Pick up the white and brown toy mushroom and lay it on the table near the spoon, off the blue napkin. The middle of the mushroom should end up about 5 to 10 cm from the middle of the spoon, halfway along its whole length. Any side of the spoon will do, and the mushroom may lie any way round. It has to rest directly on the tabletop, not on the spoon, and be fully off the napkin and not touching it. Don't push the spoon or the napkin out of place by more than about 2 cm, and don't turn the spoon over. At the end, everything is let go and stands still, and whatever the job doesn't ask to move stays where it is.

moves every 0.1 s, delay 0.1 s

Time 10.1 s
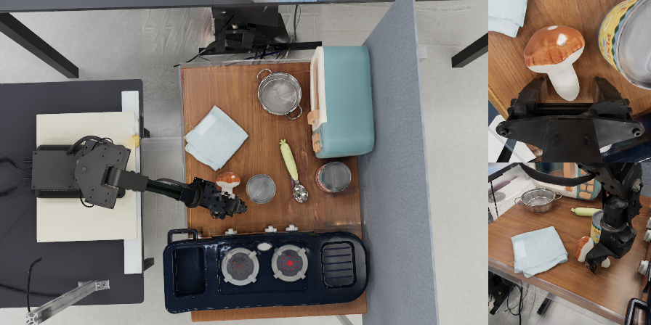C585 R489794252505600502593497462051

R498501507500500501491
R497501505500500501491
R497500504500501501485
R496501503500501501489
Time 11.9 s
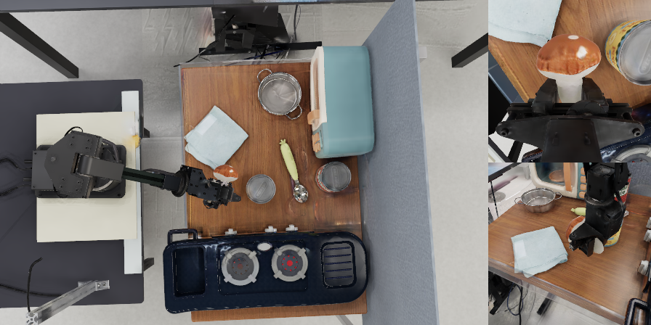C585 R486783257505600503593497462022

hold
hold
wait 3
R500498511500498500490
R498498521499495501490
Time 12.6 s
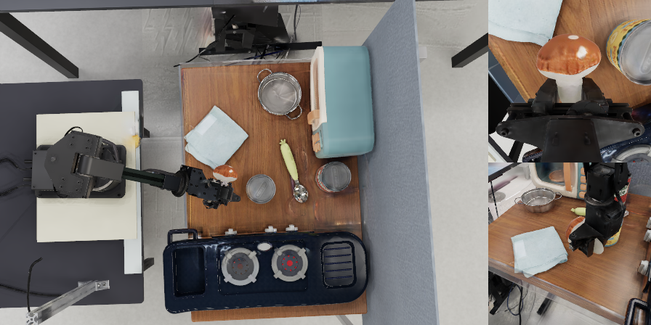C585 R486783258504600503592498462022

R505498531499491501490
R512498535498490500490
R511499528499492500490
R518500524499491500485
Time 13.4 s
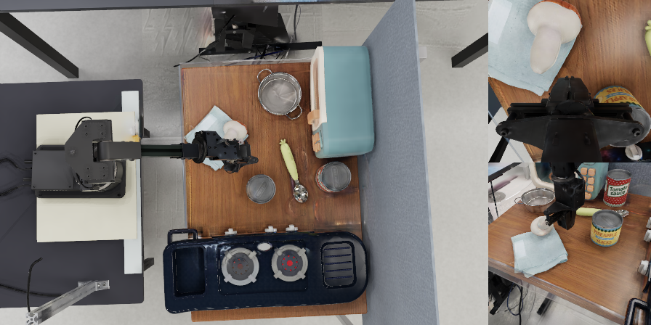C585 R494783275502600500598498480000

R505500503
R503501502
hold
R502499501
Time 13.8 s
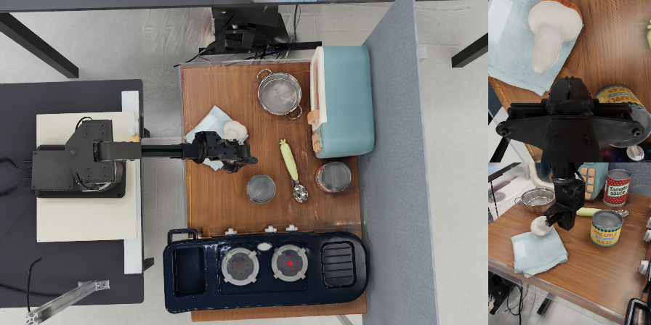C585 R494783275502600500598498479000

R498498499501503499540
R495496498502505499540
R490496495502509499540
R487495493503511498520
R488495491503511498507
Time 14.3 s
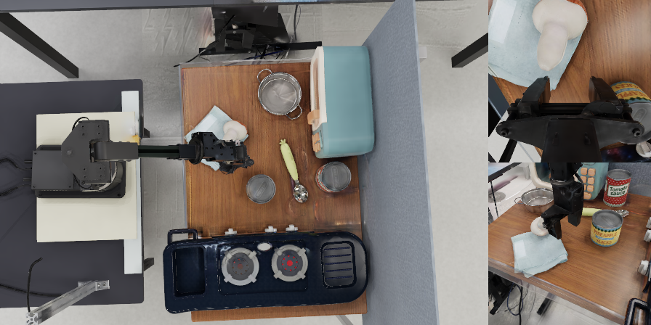C585 R490783274500600501596500472049

R492495490503510498500
R494496492503509498500
R497498495502506499500
R498498496502505499500
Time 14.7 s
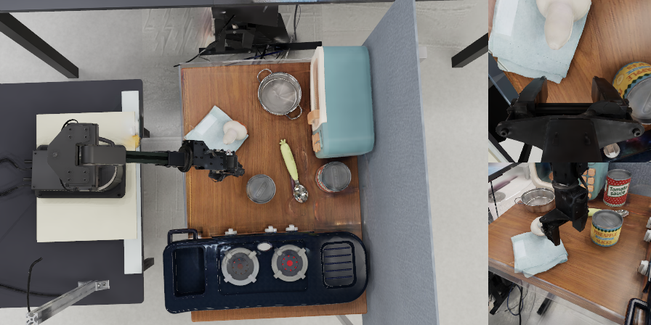C585 R487782270501600503593500462050

R497499495502506498500
R496499494502507499500
R496498494502507499500
R497499495502506499500
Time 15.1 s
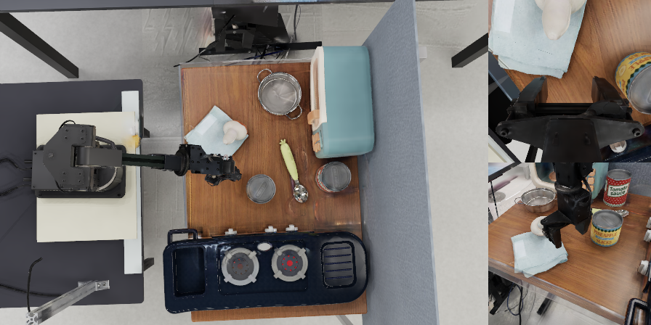C585 R486781268502600504590500456050

R499499497502504499500
hold
hold
hold
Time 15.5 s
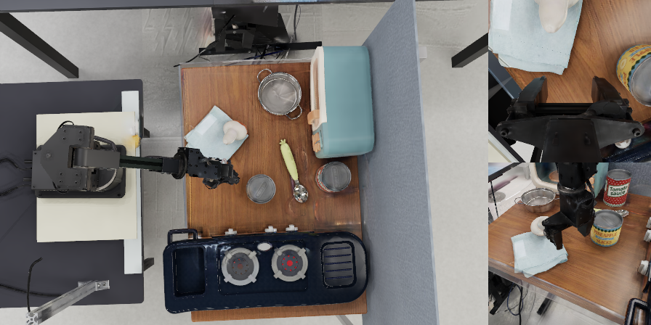C585 R485781268502600505589500454050

hold
hold
hold
hold
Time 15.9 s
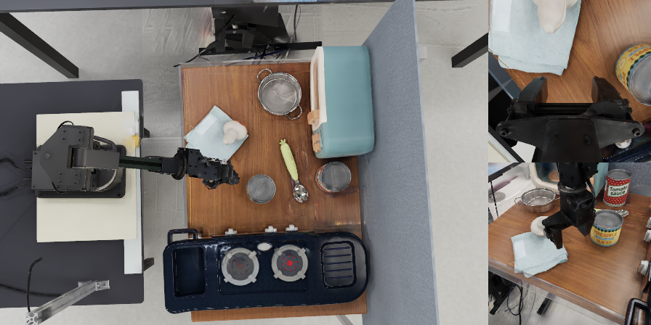C585 R485781268503600505588500453050

R499500504496500502500
R499499507492500504500
R501498513487498507500
R502499517485497509500
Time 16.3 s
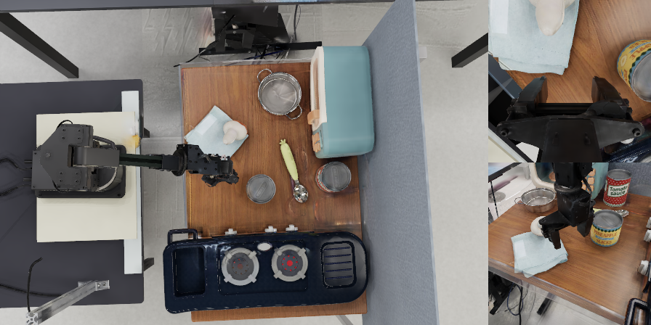C585 R485780269499600496586499448050

R505499519484496509500
R504501519484497510500
R506502519484497510500
R506503519484497510500
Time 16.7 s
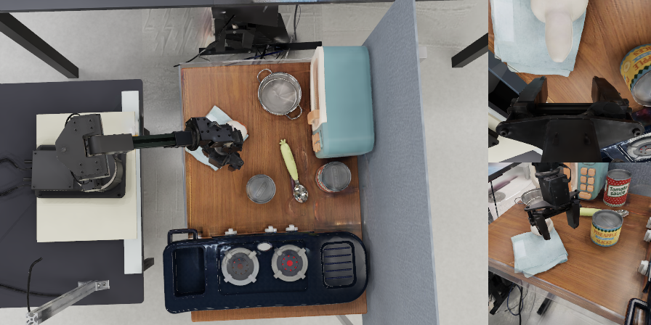C585 R486779275486596476586500449050

R506504518483497510500
R507505517483497510500
R507507516484497510500
R506508513486498508500
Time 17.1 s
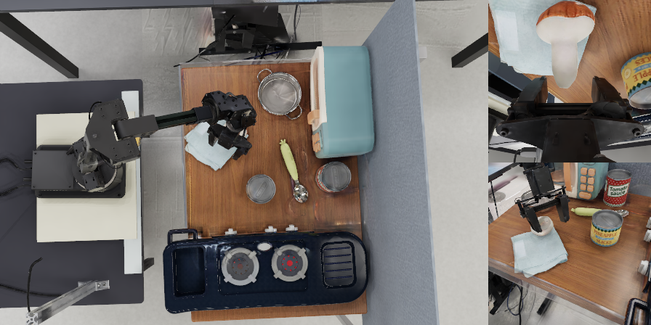C585 R489781281473585456586501450050

R504507510489498506500
R503506507491498504500
R503506505493499503500
R503506505493499503500
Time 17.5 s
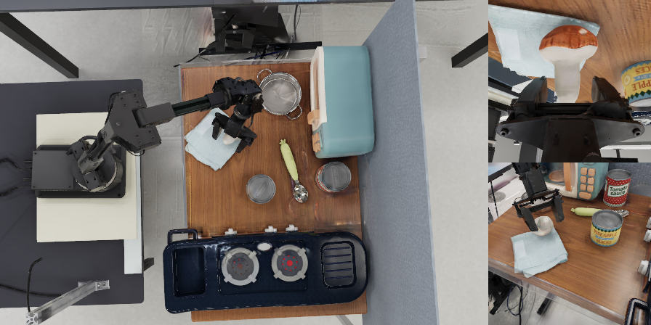C585 R490783284468578446587501450050

R503506504493499503500
R503506505493499503500
R503504504494499503500
R502502503497498502500
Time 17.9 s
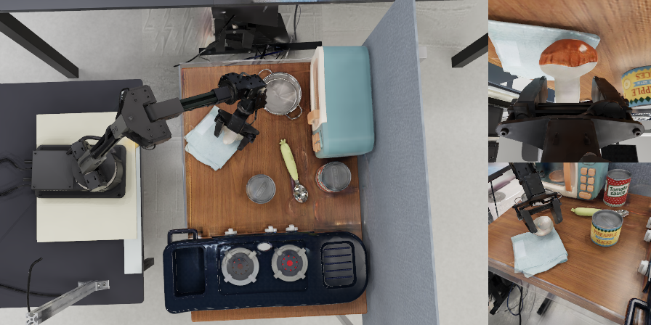C585 R490785285464573441586501449050

hold
hold
hold
R501500500498499500460
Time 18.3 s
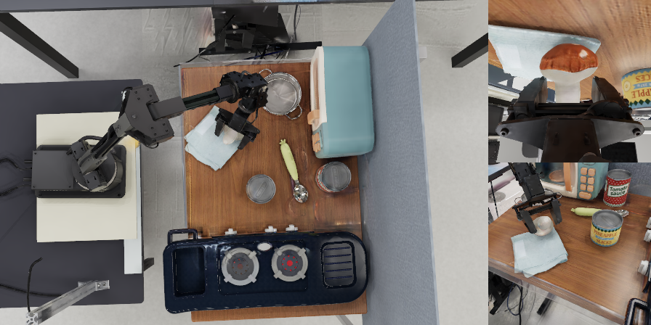C585 R491785285465572441586501450050

R501500500499499500460
R500500500499500500464
R500500500499500500477
R500500500500500500477
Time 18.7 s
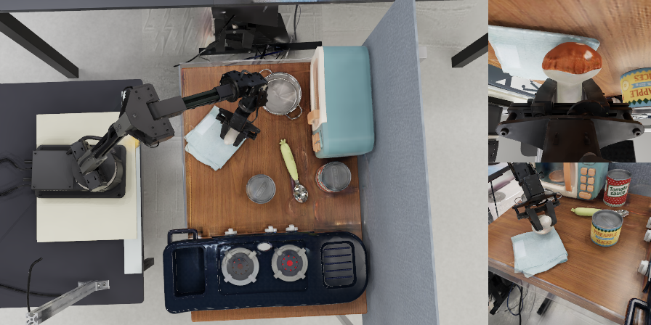C585 R491785285465572440587501450023

R500500500500500500478
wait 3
R500495500
R500490500
R502484500503500497490
R504481499506500495490
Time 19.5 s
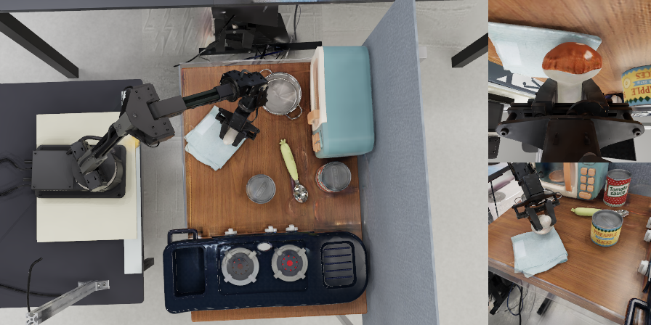C585 R491784285464571439587501450022

R503486499505501496490
R501494499503501499490
hold
hold
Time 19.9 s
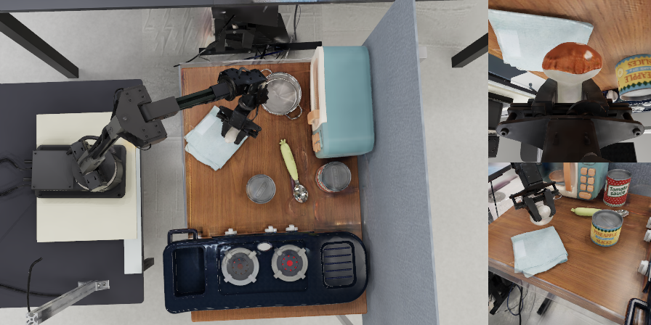C585 R492780286468574441587498450022

hold
hold
hold
hold
hold
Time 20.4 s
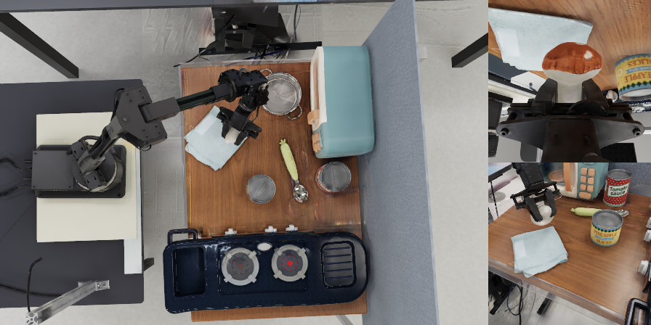C585 R492780285467574442587499450022

hold
R503501499504501497490
R505501497507502495490
R509501493511503492490
R511502492514504490490
R512502491515505489490
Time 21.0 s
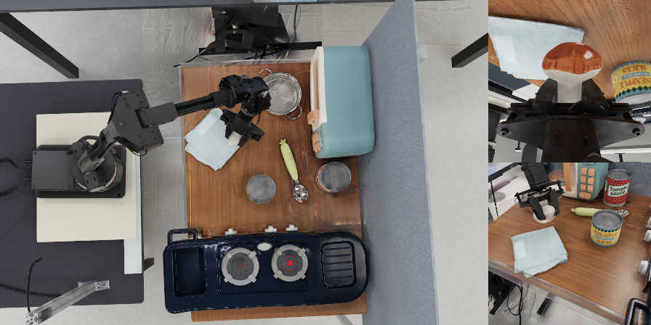C585 R495781284473585455585498447022

R511503490515505489490
R510504490514505490490
R510505490514505490490
R510505490514505490490
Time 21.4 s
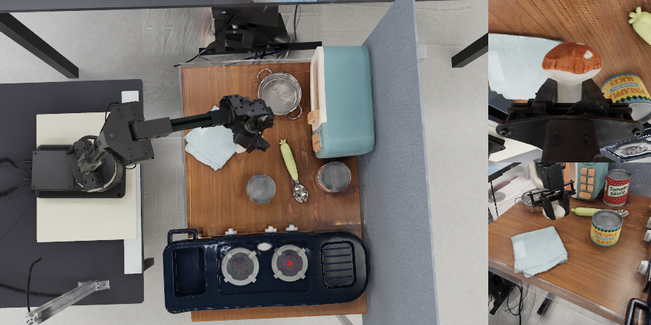C585 R500783282485596476581498442022

R510506490514505490490
R509507491514505490490
R507507492512505491490
R504506494508504494490
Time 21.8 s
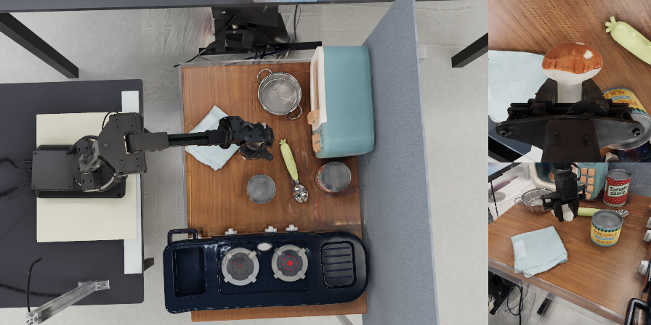C585 R504786280498600497578500437022

R503505495506503496490
R503505497506502496490
R503506497505502496490
R502506496505502496490
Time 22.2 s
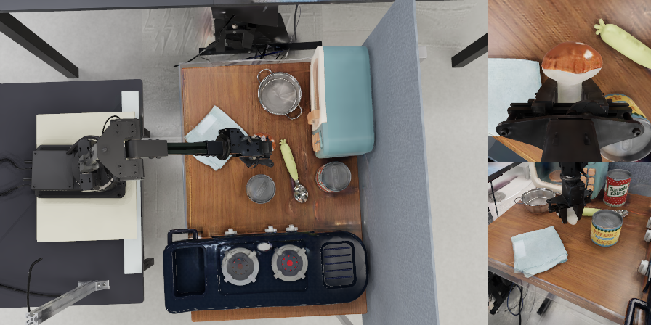C585 R506788278504600506576501435022

R502507497505502497490
R501504497503502499490
R500502498
hold
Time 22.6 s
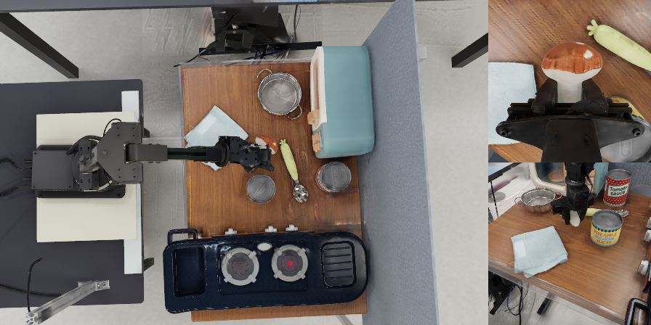C585 R507788278508599510575501434022

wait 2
R499506501
R499510501
R498511501
R498510501
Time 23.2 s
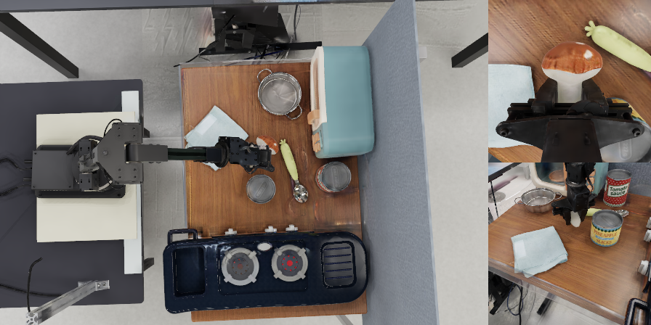C585 R507790278509599511574500433022

R497509501
R498509501
R499509501
R498509501
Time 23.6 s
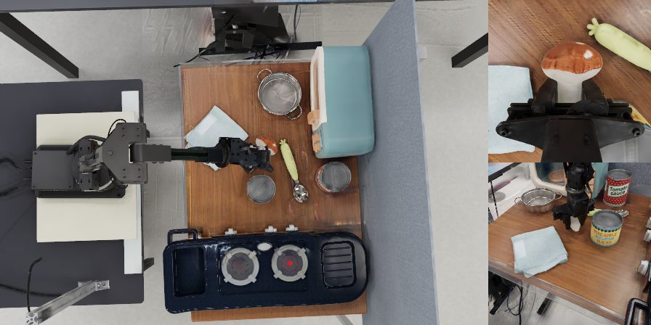C585 R507793278509599511574500433022

R499506501
R499503501
R499502501
R499502501
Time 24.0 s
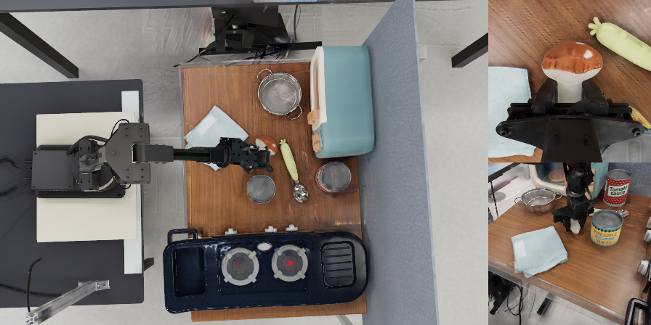C585 R506794278509599511574501433022

R499502501
R499502501
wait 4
R500500500499500500517
R500500500499500500517
R500500500500500500514
hold
hold
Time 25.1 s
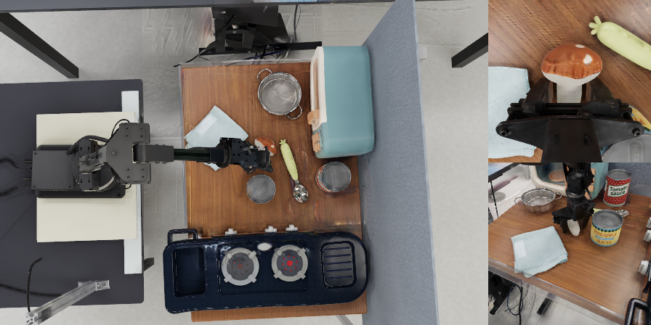C585 R506794278509599511574501433038

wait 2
R500489500
R500478500
R499464501500500499513
R498455501500500498513
R488456502500500498507
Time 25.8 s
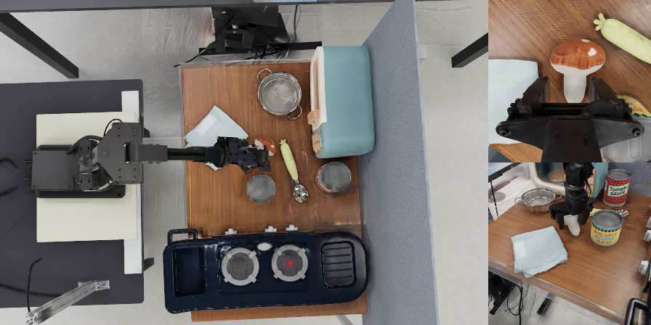C585 R504786278506599511574503433049

R478461503
R478475503
R484488502
R489493502
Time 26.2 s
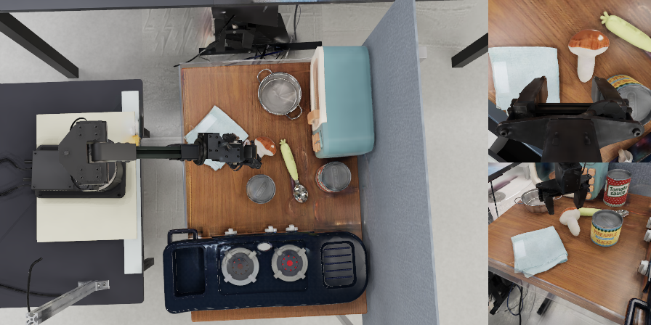C585 R498775279509599512574502433050

R491495501
R492495501
R492496500
R492496500
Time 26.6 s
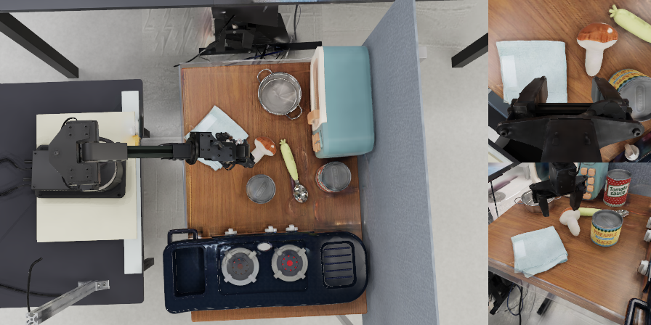C585 R495774279508599512574502433050

R492496501
R495496501
R498497501
R499498500
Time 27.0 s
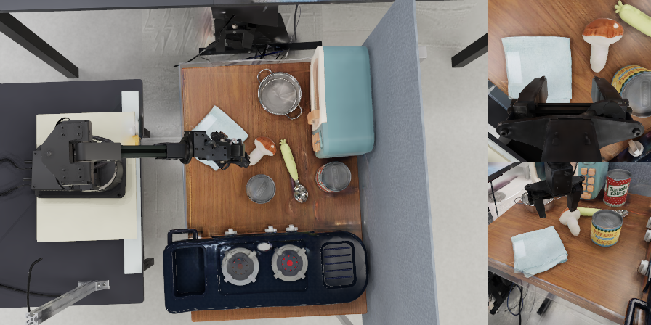C585 R493774279508599512574502433050

R499498500
R499498500
R499498500
hold
hold
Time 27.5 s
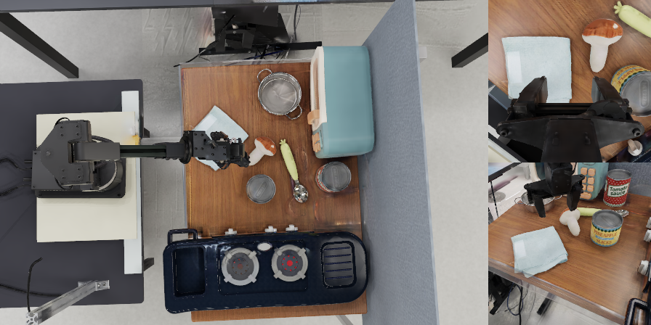C585 R493773279509599512574501433050

hold
hold
hold
hold
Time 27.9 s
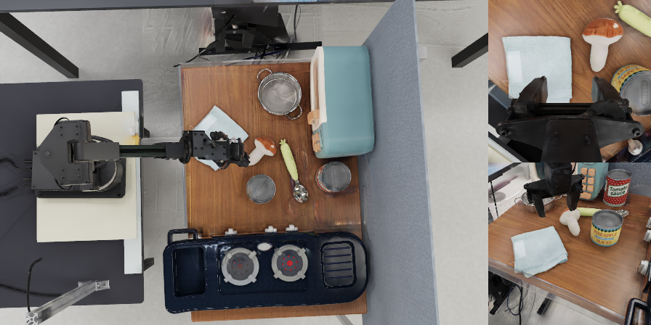C585 R493773279509599512574501433050

hold
hold
hold
hold
